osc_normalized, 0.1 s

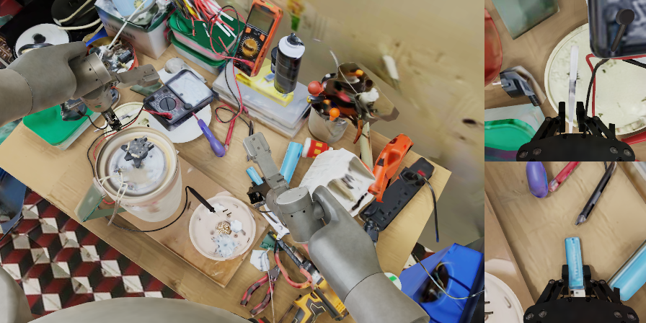R 454 175 15, 34 50 -80, 86 -50 5, 18. L 396 564 22, 12 18 -98, -37 -91 -21, 14. Camera 126 11 937, 35 23 -91, 55 -84 0

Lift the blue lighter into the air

[-0.003, 0.003, 0.042, 0.000, 0.000, 0.000, 0.73, 0.002, 0.000, 0.036, 0.000, 0.000, 0.000, 0.59]
